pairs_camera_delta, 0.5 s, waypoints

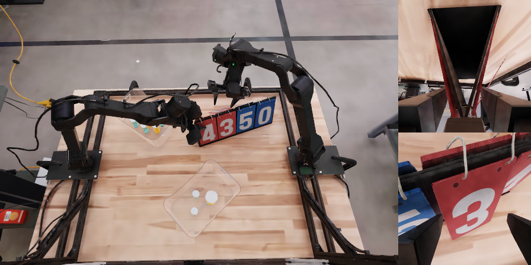R 103 -122 965, -23 77 59, -97 -15 -19, 68. L 11 -38 929, 73 10 68, -29 -86 43, 42. Camera 931, -1 -45 -90

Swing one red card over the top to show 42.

R: position x=+4 y=-7 z=+4 rotation rx=+0.1 ry=+9.0 rz=+13.9 grip=-1 | L: position x=-1 y=-2 z=+1 rotation rx=-0.3 ry=-0.3 rz=-0.1 grip=-42
